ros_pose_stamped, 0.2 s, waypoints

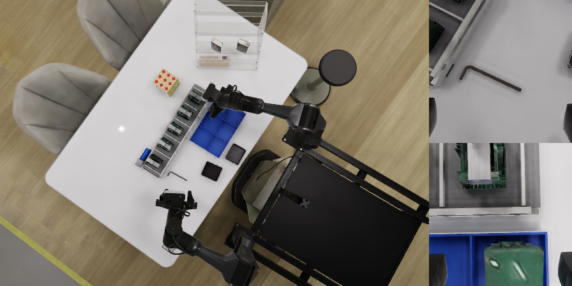R 457 -174 124, 40 2 -92, 4 -100 0, 69. L 365 248 179, 33 -41 -85, -88 -47 -12, 79. Camera 326 31 1187, 3 -4 -100, -83 -56 0
right_pose: {position: {x: 0.4571, y: -0.1741, z: 0.1235}, orientation: {x: -0.979, y: -0.017, z: -0.205, w: 0.006}}
right_gripper: {position: 0.0687}
left_pose: {position: {x: 0.3651, y: 0.2478, z: 0.1795}, orientation: {x: 0.816, y: -0.508, z: 0.261, w: 0.092}}
left_gripper: {position: 0.0792}

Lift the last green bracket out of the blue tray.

right_pose: {position: {x: 0.4383, y: -0.1798, z: 0.1119}, orientation: {x: -0.984, y: -0.015, z: -0.179, w: 0.002}}
right_gripper: {position: 0.0696}
left_pose: {position: {x: 0.3654, y: 0.2485, z: 0.1799}, orientation: {x: 0.815, y: -0.509, z: 0.261, w: 0.091}}
left_gripper: {position: 0.0800}
